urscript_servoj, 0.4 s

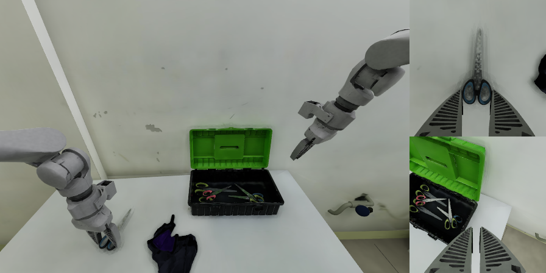R joints 90 -55 -148 -90 101 -57 20, 566 -333 230, 26 19 -95, 47 -88 -5, 15. L joints -78 74 155 -112 -129 53 34, 359 363 28, -1 0 -100, -16 -99 0, 61. Base. Camera 46 26 626, 86 0 -50, -1 -100 -1
servoj([1.5680, -0.9592, -2.5915, -1.5683, 1.7560, -0.9989, 0.3452]) # right
rq_move(223) # right
servoj([-1.3603, 1.2893, 2.7120, -1.9461, -2.2547, 0.9287, 0.5899]) # left
rq_move(125) # left
set_base([0.000, 0.000, 0.0000])

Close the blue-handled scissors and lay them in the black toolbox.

servoj([1.5746, -0.9606, -2.5817, -1.5755, 1.7737, -0.9989, 0.3291]) # right
rq_move(221) # right
servoj([-1.4434, 1.2758, 2.7348, -1.9500, -2.2973, 0.9769, 0.6016]) # left
rq_move(140) # left
set_base([0.000, 0.000, 0.0005])
